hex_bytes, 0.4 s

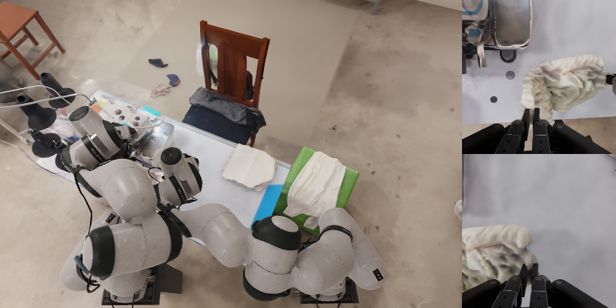R -249 1159 439, -11 99 7, 93 13 -34, 10. L -437 1054 493, 14 99 -5, 90 -15 -41, 9. Camera 1288, -2 89 46, 100 2 0

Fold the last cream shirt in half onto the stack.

94B98A79081580982EFFF9909BD7A87E77E4821FFF
